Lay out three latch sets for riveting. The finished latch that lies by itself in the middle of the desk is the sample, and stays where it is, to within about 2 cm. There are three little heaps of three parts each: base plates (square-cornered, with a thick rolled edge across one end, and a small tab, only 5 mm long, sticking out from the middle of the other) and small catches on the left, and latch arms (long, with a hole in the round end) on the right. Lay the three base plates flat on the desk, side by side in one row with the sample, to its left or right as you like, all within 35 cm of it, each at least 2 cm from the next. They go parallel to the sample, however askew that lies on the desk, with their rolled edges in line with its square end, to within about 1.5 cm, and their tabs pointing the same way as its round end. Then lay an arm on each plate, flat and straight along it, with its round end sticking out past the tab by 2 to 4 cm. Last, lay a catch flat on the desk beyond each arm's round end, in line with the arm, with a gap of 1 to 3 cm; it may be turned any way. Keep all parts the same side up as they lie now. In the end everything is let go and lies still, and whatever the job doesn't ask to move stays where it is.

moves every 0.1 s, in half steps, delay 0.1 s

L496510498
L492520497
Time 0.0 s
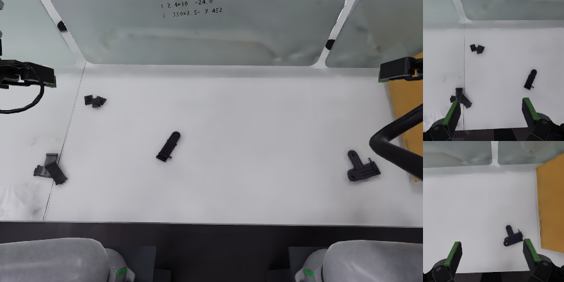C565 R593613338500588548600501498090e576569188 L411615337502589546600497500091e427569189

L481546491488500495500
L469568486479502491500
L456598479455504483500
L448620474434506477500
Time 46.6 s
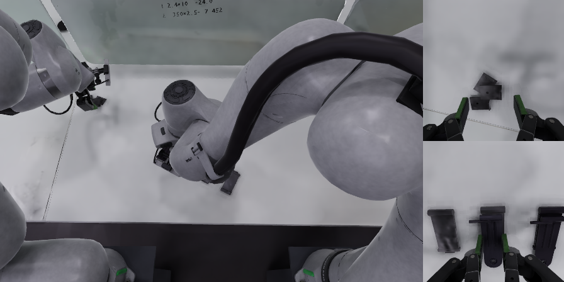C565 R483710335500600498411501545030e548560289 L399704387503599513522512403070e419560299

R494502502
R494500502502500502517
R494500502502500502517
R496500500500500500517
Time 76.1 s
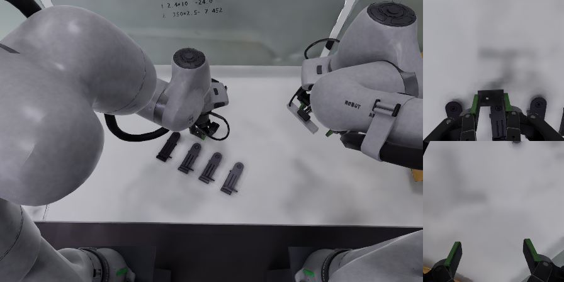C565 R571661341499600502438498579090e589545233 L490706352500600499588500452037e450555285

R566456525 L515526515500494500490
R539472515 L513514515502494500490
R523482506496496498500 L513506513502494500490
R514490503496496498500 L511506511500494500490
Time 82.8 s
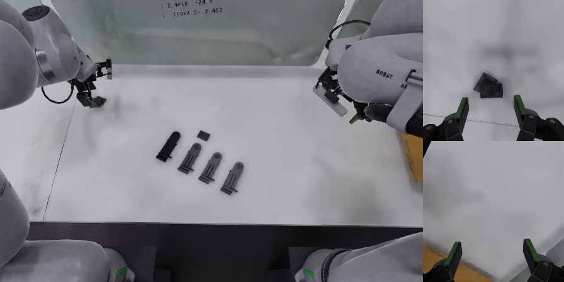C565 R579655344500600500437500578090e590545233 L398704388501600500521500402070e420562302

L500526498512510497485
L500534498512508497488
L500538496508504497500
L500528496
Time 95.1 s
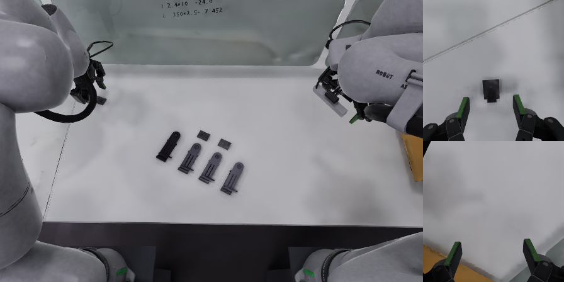C565 R579655344500600500437500578090e590545233 L401705390500600500538500592068e429565305

hold
L498514500500500500478
L498526500500500500478
L498534502500500500481
L496536504500500502491
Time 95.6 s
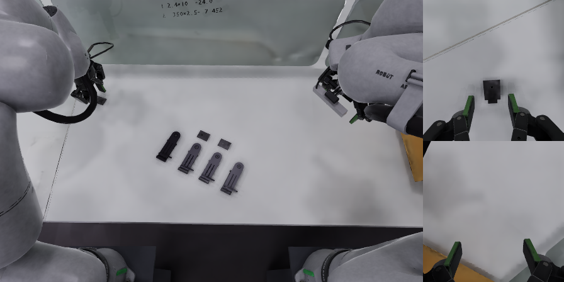C565 R579655344500600500437500578090e590545233 L401707389501600499538501592045e429566306

L496528506
L497518510
L495510510
L495504510506500502500
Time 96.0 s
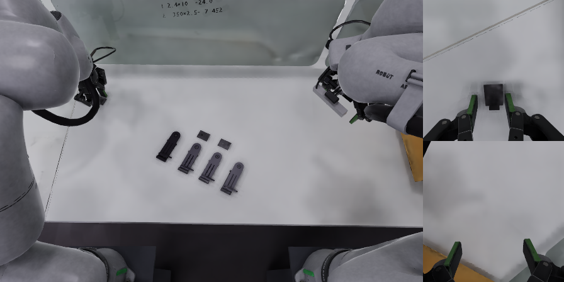C565 R579655344500600500437500578090e590545233 L401711389501600497538502592045e429568308

L495502508506498502500
L495502508506500502500
L494500506
L496502504
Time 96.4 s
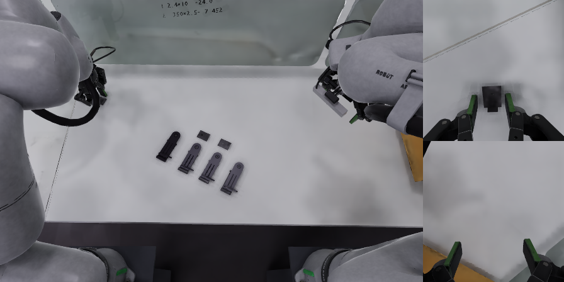C565 R579655344500600500437500578090e590545233 L401711390501600499538501592045e429568308

hold
hold
L502500496
L502500496
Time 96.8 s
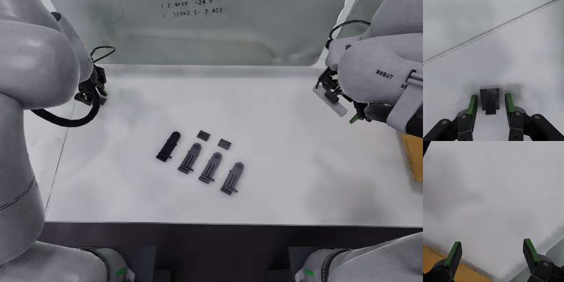C565 R579655344500600500437500578090e590545233 L401711391500600500538500592045e429568308

L502498496
L502498498
L502496498
L502496498
L502496498
L502496498500500500460
L502496498500500500460
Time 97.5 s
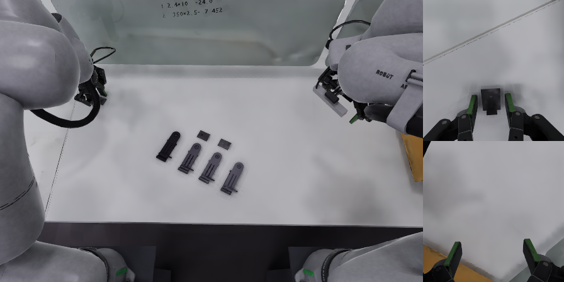C565 R579655344500600500437500578090e590545233 L401712390500600500538500592043e429568308

L502496498500500500460
L502496498500500500468
L500496500500500500473
L500498500500500500473
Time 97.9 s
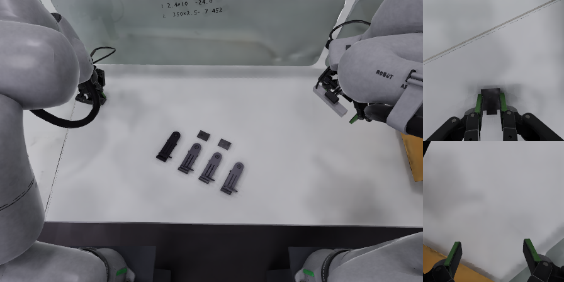C565 R579655344500600500437500578090e590545233 L401711390500600500538500592027e429568308

L500498500500500500473
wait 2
L500490500
L500482500
L500464500
L500448498
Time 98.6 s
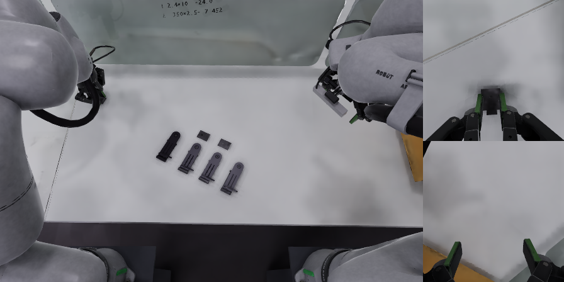C565 R579655344500600500437500578090e590545233 L401709391501600501538499592027e429566306

L523440482
L548436469
L590446447494506502490
L624454433494514504490
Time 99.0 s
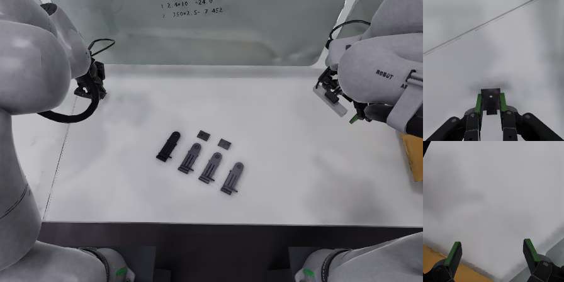C565 R579655344500600500437500578090e590545233 L407701390501600502540497592027e430562301

L645466421494530504490
L653472419496546504490
L653478419498562504490
L651482423500574504490
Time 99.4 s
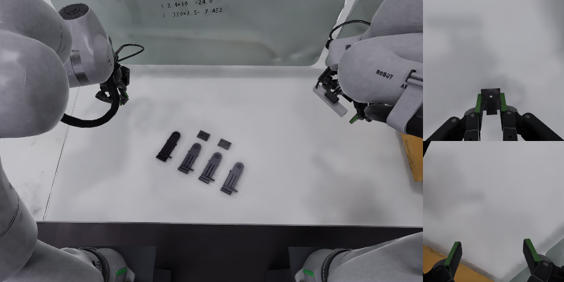C565 R579655344500600500437500578090e590545233 L432697379501600499558500581027e435555292

L649486427500584502490
L647490429502590502490
L646494433502592502490
L646498433502592504490
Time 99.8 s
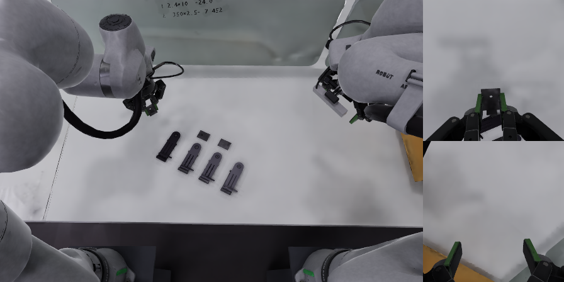C565 R579655344500600500437500578090e590545233 L457696368501600499588499548027e438552285

L648502435502592504490
L648504439502592502490
L650508441502592502490
L648512443504590502490
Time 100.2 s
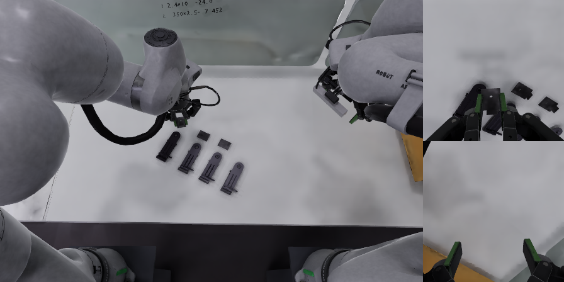C565 R579655344500600500437500578090e590545233 L481696356501600498600499502027e443551281

L650518445504582502490
L653526449502574504490
L653536455502554504490
L656546461500540504490
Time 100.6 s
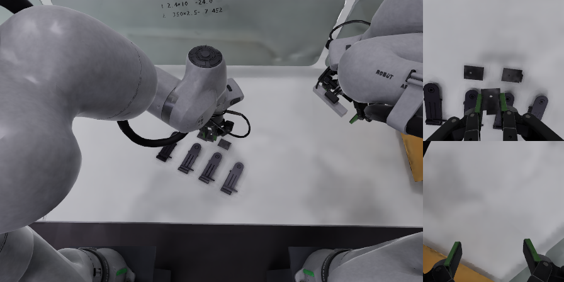C565 R579655344500600500437500578090e590545233 L505697345501600500593499463027e449553280

L638556470500522504490
L621564477500510504490
L586566494
L557564506
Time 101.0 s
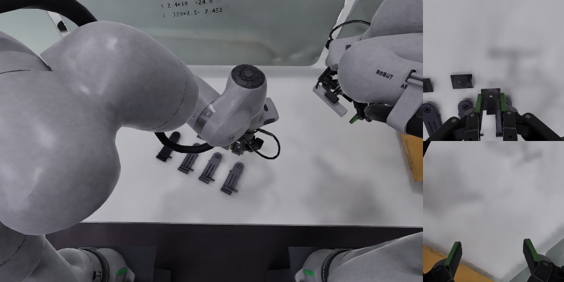C565 R579655344500600500437500578090e590545233 L523703337501600499588498453027e457557282

L531548516
L517532519
L511520519
L509514519
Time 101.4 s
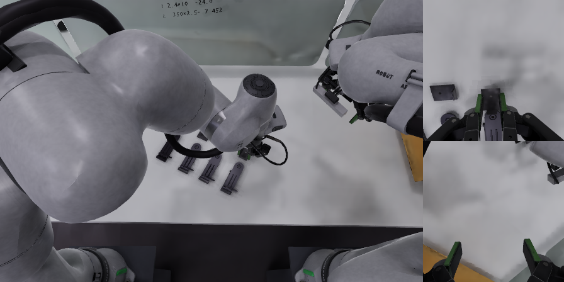C565 R579655344500600500437500578090e590545233 L526708336501600498588498453027e461561285

L509512517
L507512516
L505512514
L503512510
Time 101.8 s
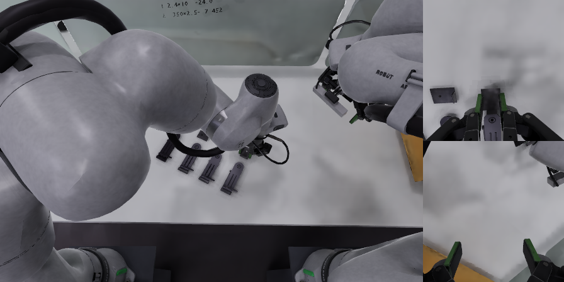C565 R579655344500600500437500578090e590545233 L527708338501600499589499454027e462561286

L500508506
hold
hold
L500496498
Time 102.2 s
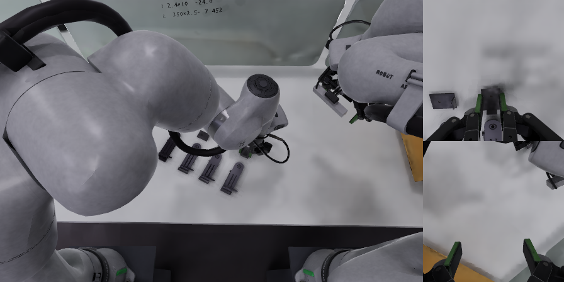C565 R579655344500600500437500578090e590545233 L527710339500600500589500455027e463563287

L498496498
L498496498
L496496498
L496496498
L496496496
L498496496
L498496496
L498502496
L498508496
L498508496
L498508496
L498506496500500500517
L498506496500500500517
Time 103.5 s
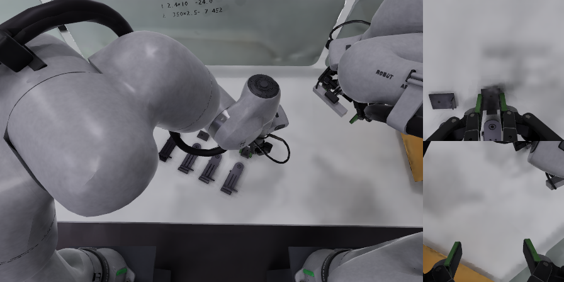C565 R579655344500600500437500578090e590545233 L527710339500600500589500454027e463563287

L500506498500500500517
L500504500500500500510
L502494502
L502486502
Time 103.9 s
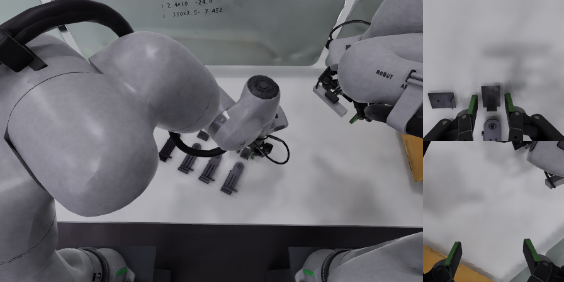C565 R579655344500600500437500578090e590545233 L527710338499600499589500454044e463563286

L502468502
L502450502
L498428500500500500509
L496414496500500500509
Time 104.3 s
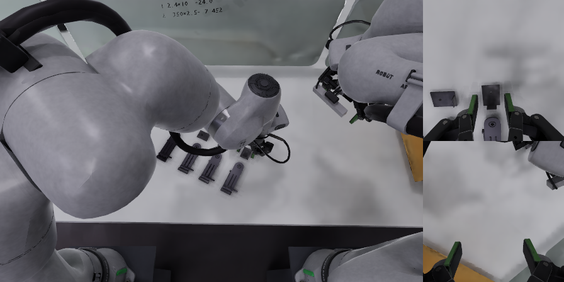C565 R579655344500600500437500578090e590545233 L527707339499600500589500454046e462561285

L483390491500500500526
L471374482498500498519
L452358473498500498535
L437348466498500498525
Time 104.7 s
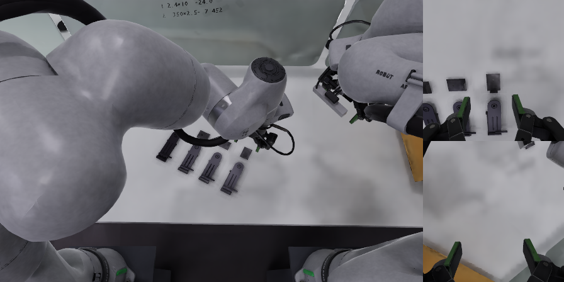C565 R579655344500600500437500578090e590545233 L525692339498600501589502455075e455554278

L433360463498502496516
L435376461496502496506
L445408464496502496500
L458434469496504496500
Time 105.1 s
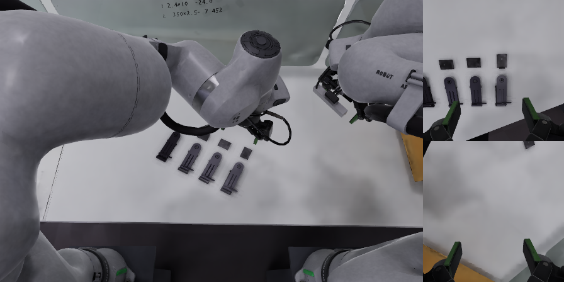C565 R579655344500600500437500578090e590545233 L517673336498600502590503456091e444547267

L474462478496504496500
L487482483496504494500
L493492486496504494500
L497496490496504496500
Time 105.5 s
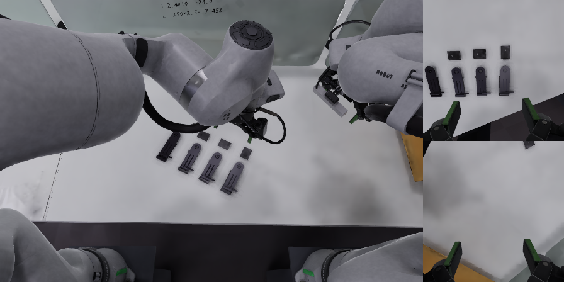C565 R579655344500600500437500578090e590545233 L514669334498600502589503455091e439545262

L499494492496502496500
L502492494496502496500
L500492496
L500494496
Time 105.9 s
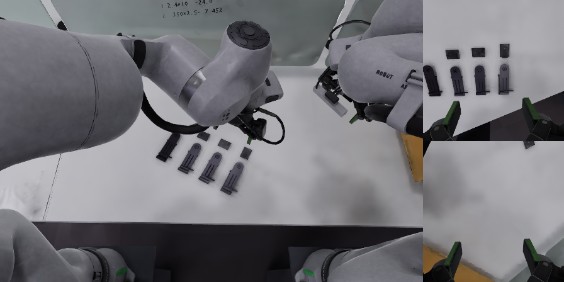C565 R579655344500600500437500578090e590545233 L514668334499600500589501455091e439545262

L500496496
hold
hold
hold
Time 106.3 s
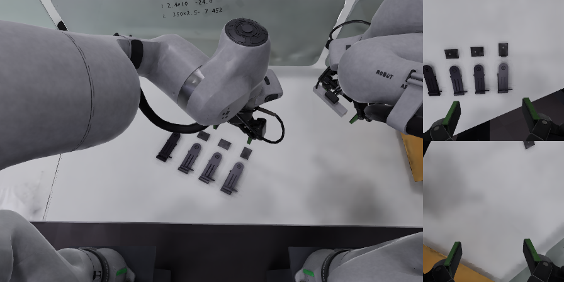C565 R579655344500600500437500578090e590545233 L514668333500600500589500454091e438545261

hold
hold
hold
hold
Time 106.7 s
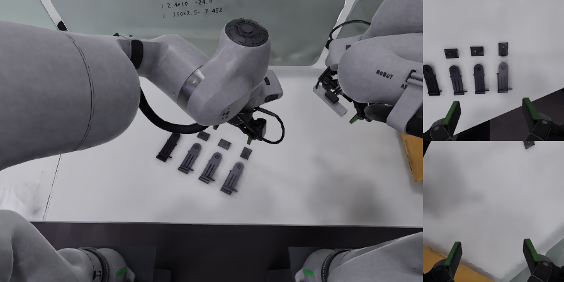C565 R579655344500600500437500578090e590545233 L514668333499600499589500454091e438545261

hold
hold
hold
hold
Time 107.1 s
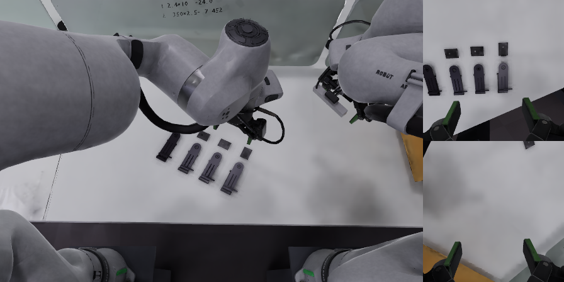C565 R579655344500600500437500578090e590545233 L514668333499600499589500454091e438545261

hold
hold
hold
hold
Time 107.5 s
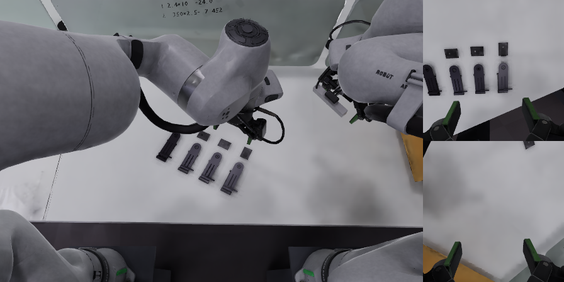C565 R579655344500600500437500578090e590545233 L514668333499600499589500454091e438545261

done
